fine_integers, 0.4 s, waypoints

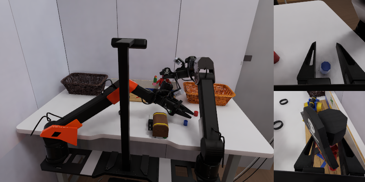R 496 -148 160, 19 94 -29, 97 -22 -8, 37. L 209 -278 64, -39 -88 -26, -92 38 8, 35. Camera -556 -117 520, 90 13 -41, 14 -99 1
49579,-14767,16024,-16235,-12292,-11275,3659,20892,-27765,6406,10991,-15488,7480,3521

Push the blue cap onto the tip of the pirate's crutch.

49580,-14770,16015,-16246,-12291,-11272,0,20765,-27805,1797,11464,-15294,7758,3564
